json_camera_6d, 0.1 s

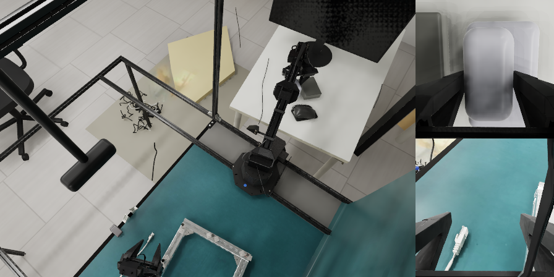R -216 399 1039, 23 -66 71, 97 15 -18, 62. L 456 -280 1446, 6 73 68, -98 16 -9, 39. Camera 1220, 0 -46 -89
{"right": {"position": [-0.216, 0.399, 1.039], "rotation": [-0.007, -0.736, -0.677, 0.972, 0.153, -0.176], "gripper": 0.062}, "left": {"position": [0.456, -0.280, 1.446], "rotation": [0.176, 0.665, -0.726, -0.983, 0.162, -0.090], "gripper": 0.039}}

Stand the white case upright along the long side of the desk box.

{"right": {"position": [-0.216, 0.399, 1.039], "rotation": [-0.007, -0.735, -0.678, 0.972, 0.154, -0.176], "gripper": 0.062}, "left": {"position": [0.456, -0.280, 1.447], "rotation": [0.176, 0.662, -0.729, -0.983, 0.163, -0.089], "gripper": 0.062}}
